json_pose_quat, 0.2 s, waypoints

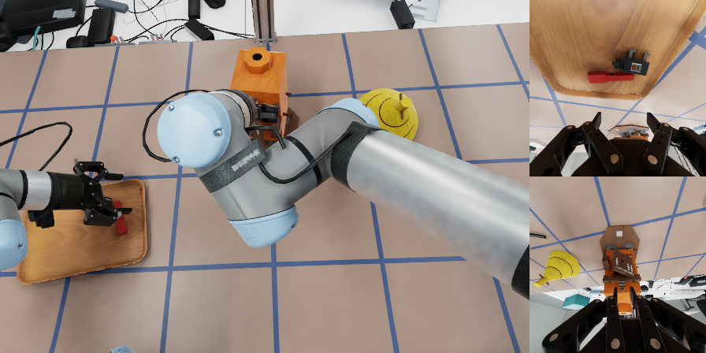R 562 32 265, 64 -12 -76, 20 98 1, 27. L 476 339 72, 25 -56 -79, 94 33 6, 88. Camera 166 -19 798, 42 4 -91, -3 -100 -5
{"right": {"position": [0.562, 0.032, 0.265], "rotation": [0.346, 0.094, 0.933, -0.030], "gripper": 0.027}, "left": {"position": [0.476, 0.339, 0.072], "rotation": [0.282, 0.554, 0.767, -0.161], "gripper": 0.088}}

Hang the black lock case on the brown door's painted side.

{"left": {"position": [0.470, 0.361, 0.067], "rotation": [0.275, 0.569, 0.753, -0.182]}}
